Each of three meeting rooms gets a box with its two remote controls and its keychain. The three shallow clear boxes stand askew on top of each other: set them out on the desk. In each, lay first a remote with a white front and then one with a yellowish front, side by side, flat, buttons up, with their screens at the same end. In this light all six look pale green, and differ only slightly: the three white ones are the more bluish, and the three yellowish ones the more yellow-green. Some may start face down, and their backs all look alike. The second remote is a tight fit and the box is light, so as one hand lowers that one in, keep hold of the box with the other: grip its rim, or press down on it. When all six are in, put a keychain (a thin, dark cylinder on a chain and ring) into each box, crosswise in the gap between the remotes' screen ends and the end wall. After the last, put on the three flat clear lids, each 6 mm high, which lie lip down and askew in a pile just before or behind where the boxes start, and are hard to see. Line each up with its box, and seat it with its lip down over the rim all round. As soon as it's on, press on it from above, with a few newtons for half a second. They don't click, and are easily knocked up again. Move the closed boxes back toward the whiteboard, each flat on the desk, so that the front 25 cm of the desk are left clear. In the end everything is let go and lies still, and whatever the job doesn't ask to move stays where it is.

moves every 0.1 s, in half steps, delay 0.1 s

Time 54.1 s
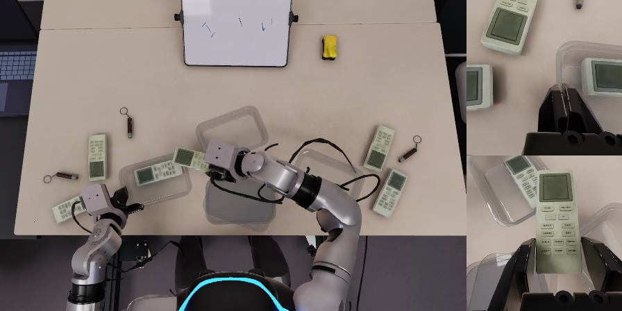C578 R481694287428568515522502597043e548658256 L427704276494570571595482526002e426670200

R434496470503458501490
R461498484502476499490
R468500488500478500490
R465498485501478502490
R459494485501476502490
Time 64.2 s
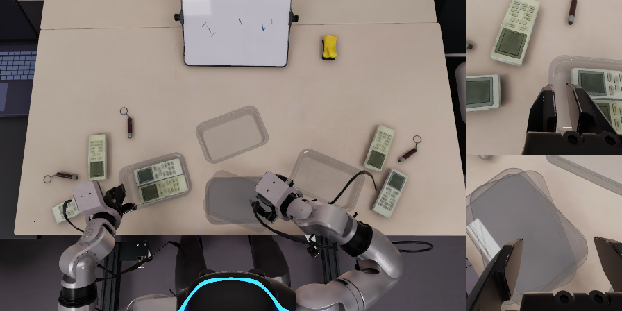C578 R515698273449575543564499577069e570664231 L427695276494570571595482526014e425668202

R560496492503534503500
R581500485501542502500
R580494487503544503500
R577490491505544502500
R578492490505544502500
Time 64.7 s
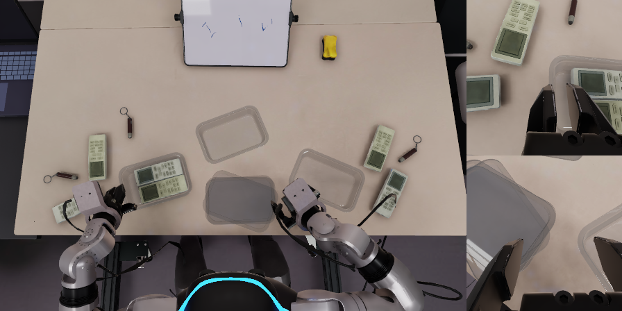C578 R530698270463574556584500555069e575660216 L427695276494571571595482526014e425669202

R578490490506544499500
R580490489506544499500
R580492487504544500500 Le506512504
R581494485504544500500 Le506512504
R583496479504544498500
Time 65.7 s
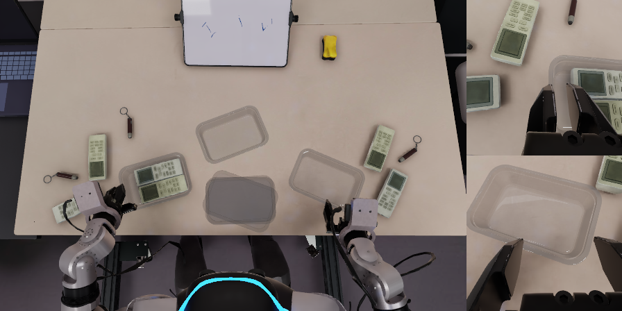C578 R565695264507569572599501489069e570658191 L427695276494571571595482526014e426670202

R555504476499530498500
R550504474497526499500e495486483
R548504475497526499500e495486485
R553506471497528499500 Le506510504
R535504480497520499500 Le507512506
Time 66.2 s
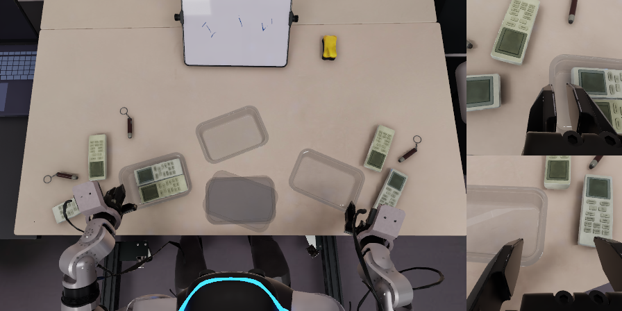C578 R578695260525567570594501466069e568658187 L427695275494571571595482526014e426670203

R530506478496516500500
R526506480496514500500
R528506479497516499500
R524508479496514500500
R522506480496512500500
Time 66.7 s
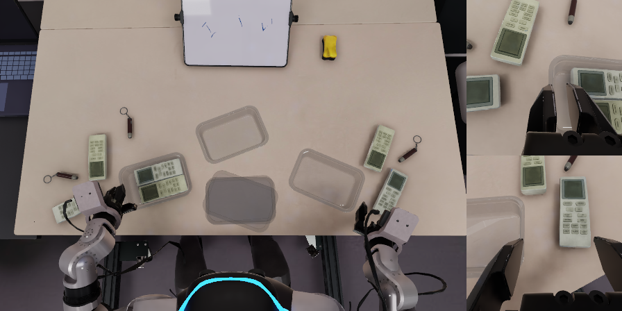C578 R584695259533566567589502455069e567659186 L427695276494571571595482526014e426672203

R521506482495510498500
R521506482495510498500
R520506480495510498500
R513506484496508500500
R507506486496504500500
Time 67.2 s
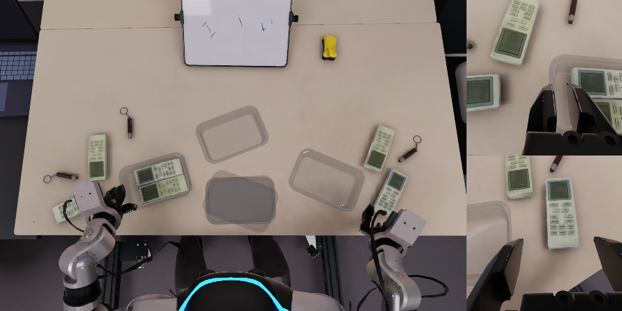C578 R587695257537566565586502449069e567659186 L427695275494571571595482526014e427672203

R505506487
R503506488
R503504488
R503506488
R502504490
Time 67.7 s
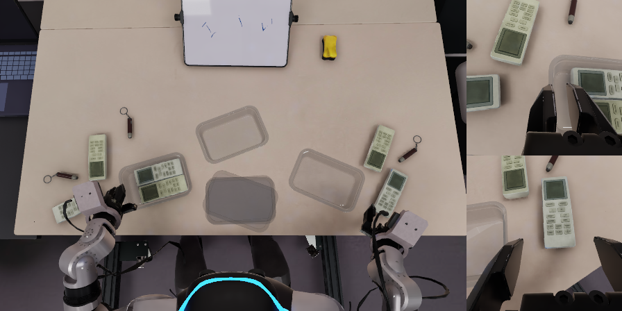C578 R588695256538567564585502447069e567659185 L427695276494571571595482526014e427672203

R500502496
hold
hold
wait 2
R506510508
R512522517
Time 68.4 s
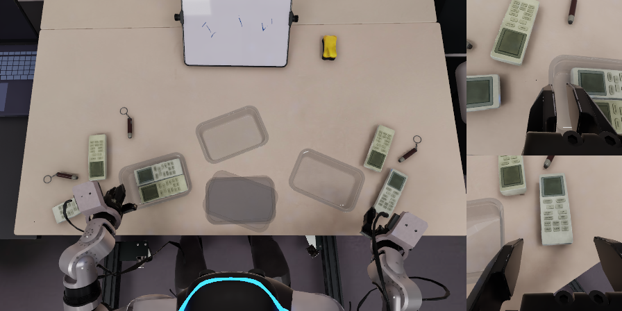C578 R588695256538567563585501447069e567659185 L427695276494571571595482526014e427672203

R515534520499498498500
R517538519
R516534517497496499500
R513530516
R512524512
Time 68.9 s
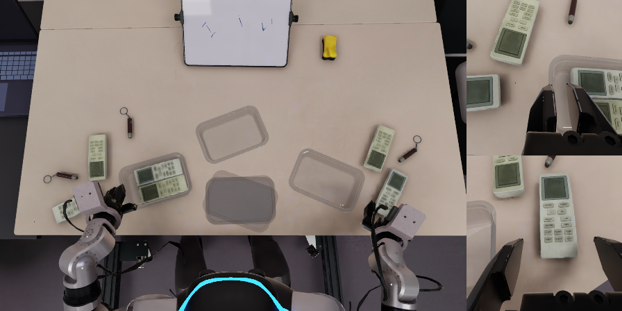C578 R591701260537567564586501449069e568662189 L427695276494571571595482526014e427672203

R506516508
R505514507
R506512508
R507514510500498500500
R507514510
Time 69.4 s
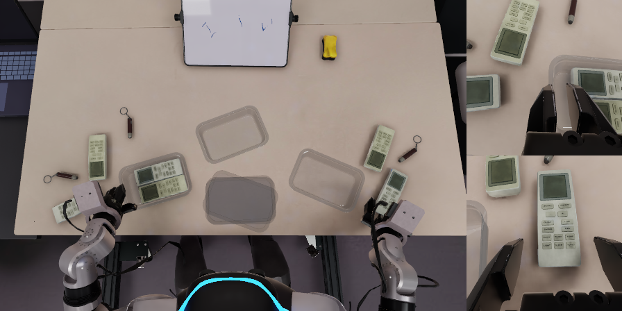C578 R592704262537568564586501449069e569663192 L427695276494571571595482526014e427672203

R507514510
R505510507
R502506504
hold
hold
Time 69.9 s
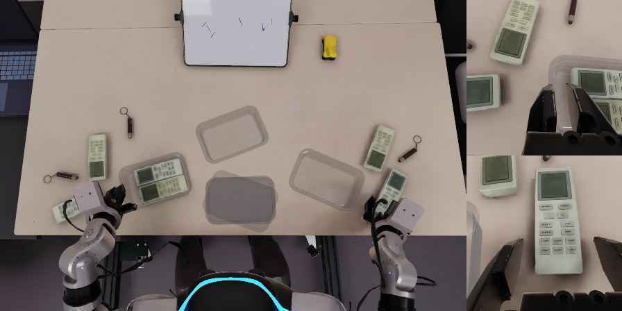C578 R593707263537568564586501450069e569664193 L427695276494571571595482526014e427672203

hold
hold
hold
hold
hold
R500500500500498500460
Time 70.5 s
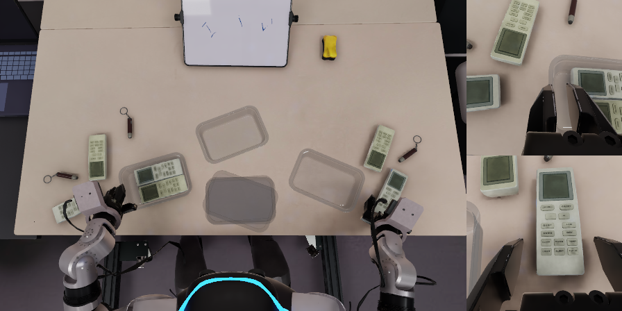C578 R593707263536568564587501450069e569664193 L427695276494571571595482526014e427672203

R500500500500498500460
R500500500500498500460
R500500500500500500460
R500500500500500500460
R500500500500500500460
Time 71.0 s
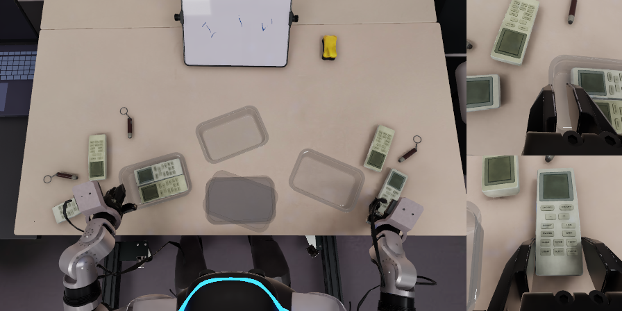C578 R593707264536568564587501451043e569664193 L427695276494571571595482526014e427672203

R500476500
R500452500
R499446518513512494490
R499456538525522492490
R495474550528532490490
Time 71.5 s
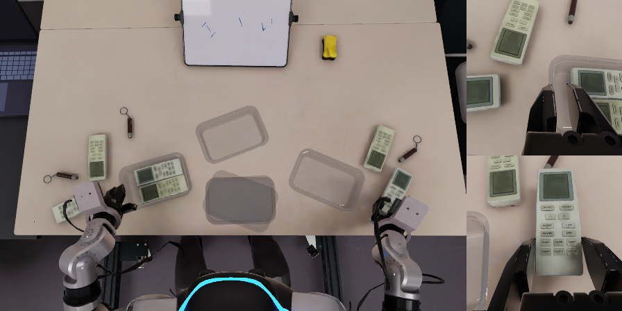C578 R594701265540565564585500447043e570663194 L427695276494571571595482526014e427672203

R495488548524536490490
R494494551518540490490
R491496550514542492490
R487496551510544493490
R487498549505544496490
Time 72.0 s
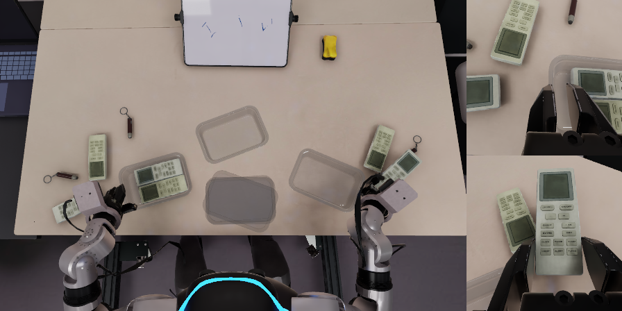C578 R592697277562551559566506426043e564676207 L427695276494571571595482526014e427672203

R482496549502544499490
R479494546501544502490
R473496542498544505490
R468494542496544506490
R462494538495542509490
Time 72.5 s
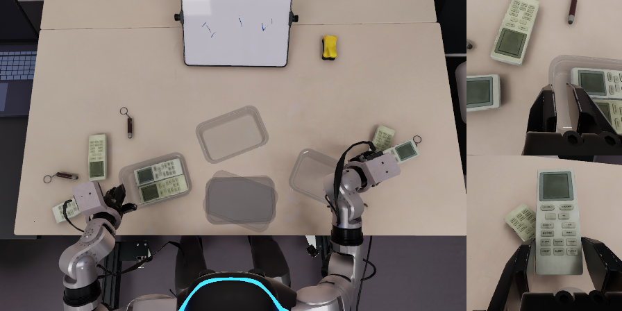C578 R588696288578552536537509407043e555681228 L427695276494571571595482526014e427672203

R457492536495542509490e426482591
R449492529495542509490e400478587
R447490523495542509490
R445484509492544506490
R435482502493544505490
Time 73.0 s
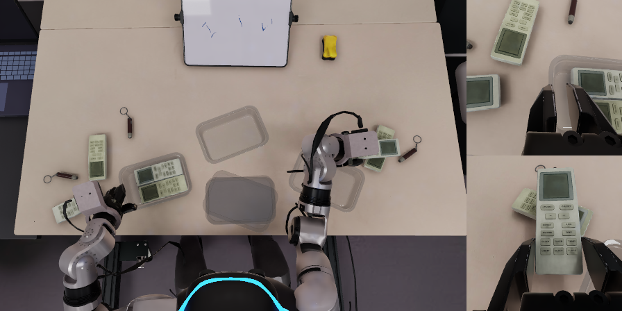C578 R577696295578562507503507400043e537676247 L427695276494571571595482526014e427672203

R424482491495538504490
R429478483496534500490
R436476482497528499490
R442474486498520496490
R456474489500514496490
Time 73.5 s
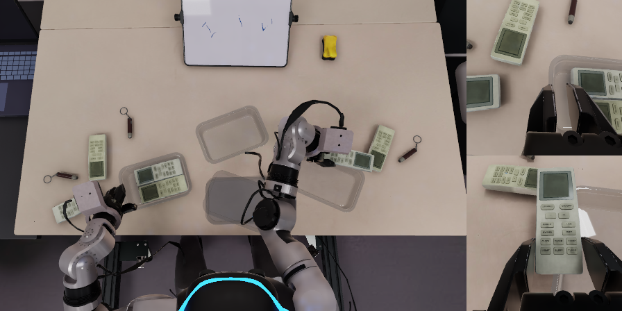C578 R561697291571568481475500403043e519665255 L427695276494571571595482526014e427672203

R463472494503510492490
R468470501506506493490
R474470505506504493490
R478470510506500493490
R481470511506500493490
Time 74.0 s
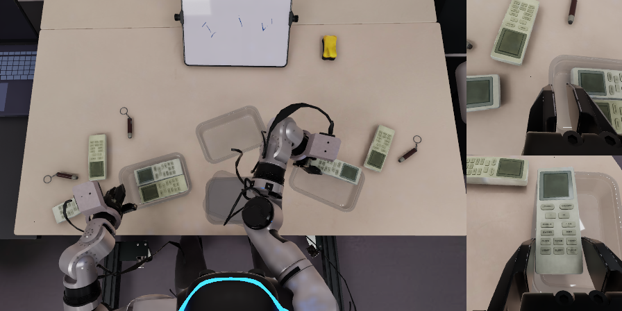C578 R554697286567568472464497407043e513660255 L427695276494571571595482526014e427672203

R480470513506498493490
R480468513508498492490
R482468514508498492490
R486468517508496492490
R494468520509494492490
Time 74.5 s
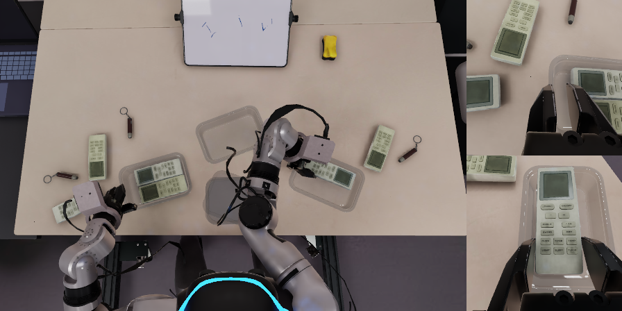C578 R550697284566568468460495408043e511658255 L427695276494571571595482526014e427672203

R496470521509492492490
R498468525509492492490
R498466525509492492490
R499466527509492492490
R500474520508494492490
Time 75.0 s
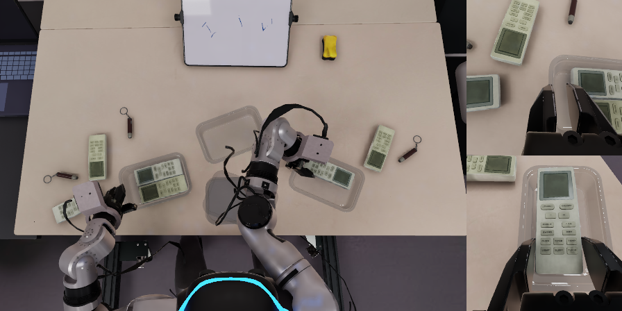C578 R549696285566568469461496408043e510657255 L427695276494571571595482526014e427672203

R501484513504496494490
R501492506
R499496503
hold
hold
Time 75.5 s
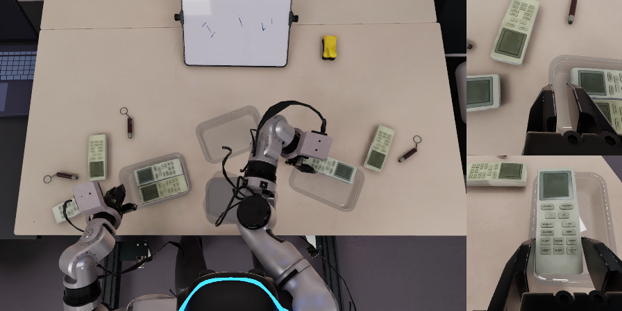C578 R550693287569567472463499407043e510656255 L427695276494571571595482526014e427672203

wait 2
R500508500506502513490
R502516499510506524490
R500528500512506534490
R499534498511506536490
R499532498508504525490e501484506
R497528499506504515490e500486504
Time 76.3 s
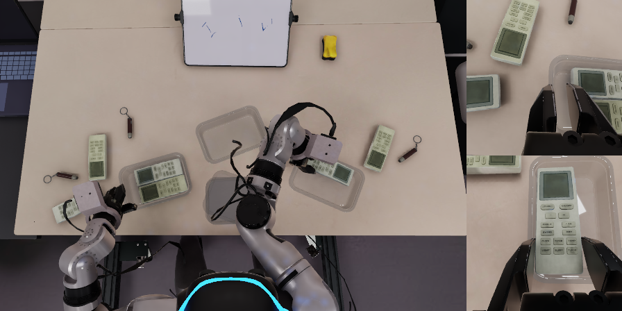C578 R550696287556579475460500408043e509655255 L427695276494571571595482526014e427672203

R498528494501502506490
R500526496
R499522498
R501524497
R501518497
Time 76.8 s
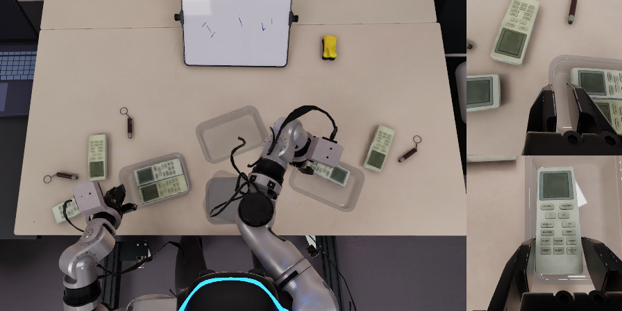C578 R550700287553581477459500409043e509654256 L427695276494571571595482526014e427672203

R499514498
R497510497e502492504
R498510496e502492504
R500506496
R501506497
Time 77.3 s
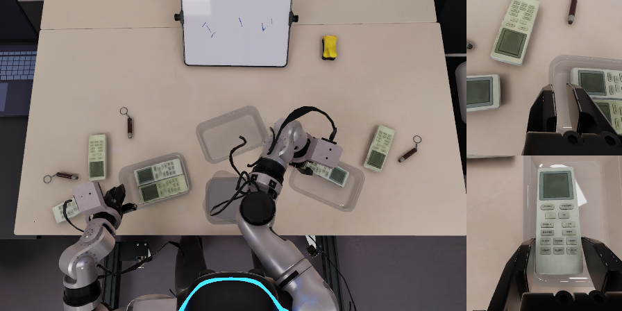C578 R550701287553582476459500409043e510653256 L427695276494571571595482526014e427672203

R500504500
hold
hold
hold
hold
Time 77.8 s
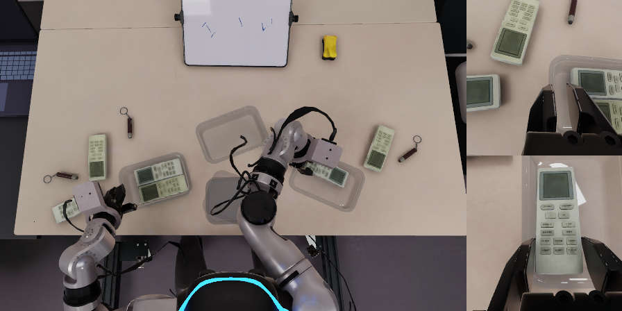C578 R550702287552582476459500409043e510653256 L427695276494571571595482526014e427672203

hold
hold
R500500500500500500514 L500500500500500500508
R500500500500500500511 L500500500500500500508
R500500500500500500509
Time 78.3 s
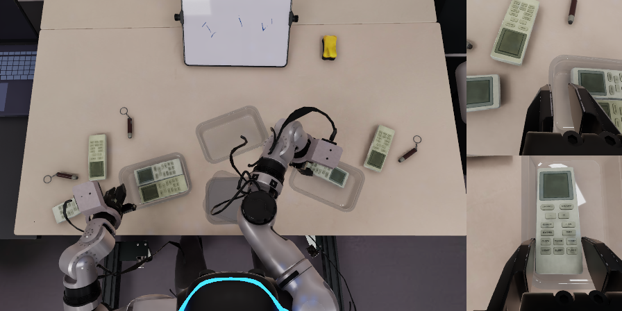C578 R550702286552582476459500409048e510653256 L427695276494571571595482526020e427672203

hold
hold
hold
R498478501 L525500507500504500500
R498456501 L549502512500510500500
R506450504501496508500 L577506517500516496500
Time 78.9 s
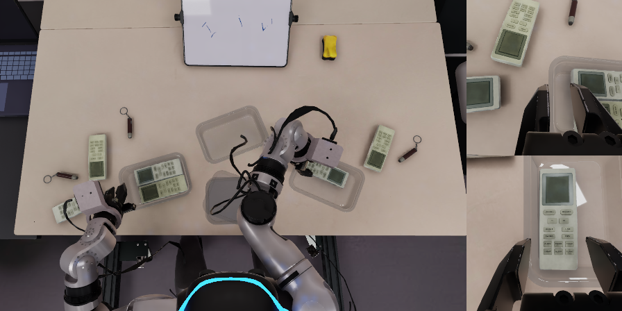C578 R550700287552582477459500409053e510652257 L429695276493570571595483525022e427672204

R511456510502492514500 L585508515498518496500
R514468512501492517500 L580508513498518496500
R517478514503486523500 L583508510498518496500
R521484519506482528500e531456517 L585510509498518496500
R517490519507484527500e531460515 L573508508498516496500
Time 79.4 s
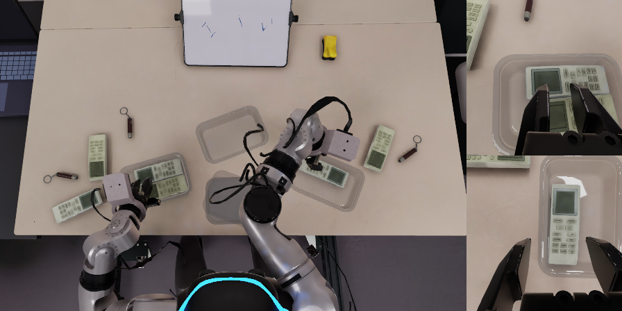C578 R553691290544588481464498407053e512645259 L445695280503569572597482514022e429676211

R522494515505480526500 L573510508497516497500
R525498513505472526500 L578508510497516497500
R522494515507476521500 L568506506497514497500
R523496512508472518500 L569508503496514495500
R529494511510468518500 L575508507496516495500
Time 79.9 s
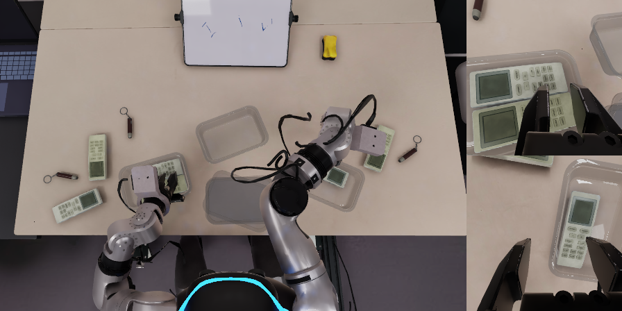C578 R560689293529595491478498403053e521638262 L459696283511570571598480504022e433680219

R526494509508474514500 L566506506497514497500
R527496506509470511500 L565508504495514498500
R537498506512464508500 L572508506495514498500
R532500504511470504500 L563504505495514498500
R530504504511466500500 L564506503494514501500
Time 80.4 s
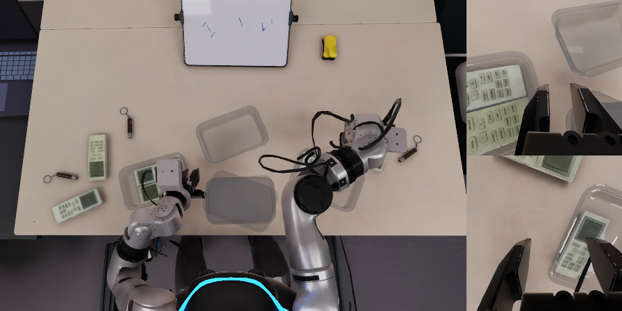C578 R568688293520598504497504400053e530637263 L474696286520570569597477495022e439682227

R535504506514464496500 L571506504493516499500
R530504504510470498500 L564504503495514498500
R531504511512468493500 L562506502493514499500
R537510515514464487500 L573502503493516499500
R531508511510474489500 L560500502495512498500
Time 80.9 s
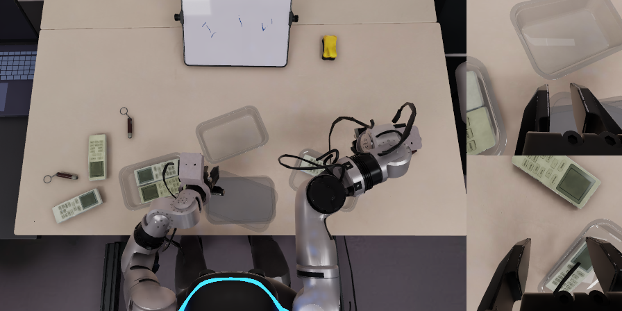C578 R576690294521596516520512403053e537641263 L487696287526572564596476488022e446683234

R528508514512472486500 L559504501494512501500
R533512521514468483500 L567502504493514499500
R539520520516464478500 L584496507495518498500
R535514526520462476500 L579500507493518499500
R530512524521462473500 L579500505494518501500
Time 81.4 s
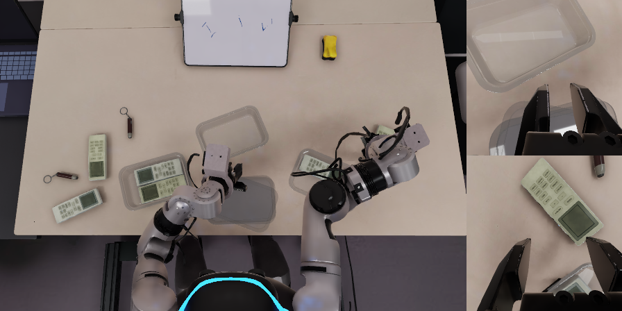C578 R585695295528592528543514411053e543652260 L501696289534574557594473480022e455682242

R527508521521462473500e514562472 L579500505494516501500
R522502515523462473500e512564467 L578502503494516501500
R515504504519462472500 L578500503495516498500
R511498491519464472500 L578500503495516498500
R503490488519462474500 L580500504496516500500e560476518
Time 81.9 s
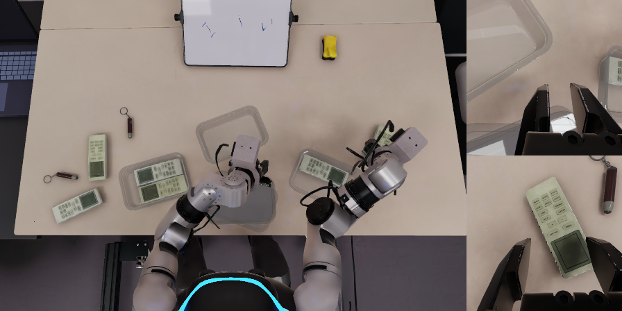C578 R590700295535582546568512428053e547667252 L517696290541577549591470471022e465678248

R489484485519462479500 L578500503497516499500e559472516
R485480480516466482500 L570500505498514501500
R490476482515474485500 L552500508500510500500
R494478476510482487500 L548498501500508500500
R492482477507486491500 L542498497502508499500
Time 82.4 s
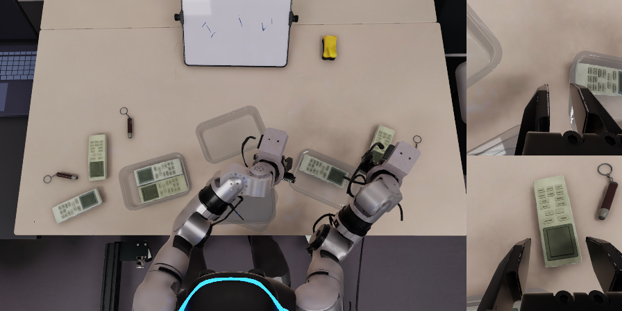C578 R588699291531572562586507449053e550678239 L531697292546578542588467465022e475673251

R498482475504490489500 L539494499502508499500
R500488474503494492500 L532494499502508499500
R501490478504496494500 L530494498503508501500
R502490480502496495500 L527494497504506500500
R500490480503496497500 L527492497504506500500
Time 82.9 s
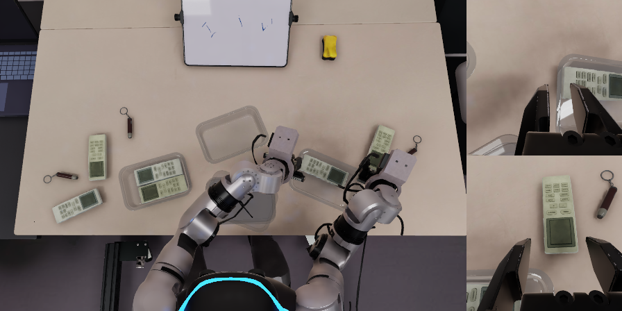C578 R586697287529569566591503458053e551681235 L537698292548579539587466463022e479669252

R504492479502498495500 L528492499504506498500
R506492480 L525490498504506500500
R506494484 L517492499504506500500
R508496488 L512490497504506500500
R510498489 L512490497504506500500
